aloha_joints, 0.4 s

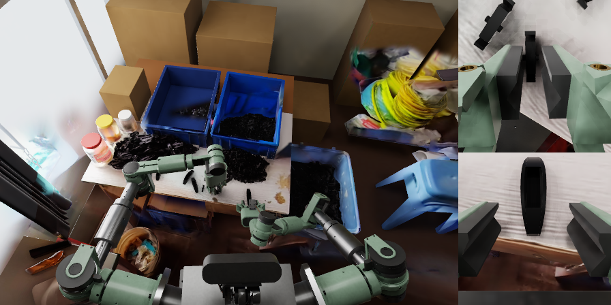R joints 151 -97 -141 -114 7 131 73, 389 -87 29, 71 0 -70, 0 -100 0, 50. L joints 7 88 -17 -75 -80 93 -113, 459 63 20, -1 0 -100, 49 -87 0, 13. Camera -117 36 1188, 56 -3 -83, -2 -100 1
[0.125, 1.532, -0.295, -1.302, -1.391, 1.627, -1.973, 0.17, 2.628, -1.687, -2.462, -1.989, 0.123, 2.279, 1.273, 0.66]

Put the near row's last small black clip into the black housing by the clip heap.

[0.117, 1.531, -0.300, -1.306, -1.397, 1.635, -1.977, 0.00, 2.594, -1.687, -2.448, -1.985, 0.080, 2.257, 1.229, 0.51]
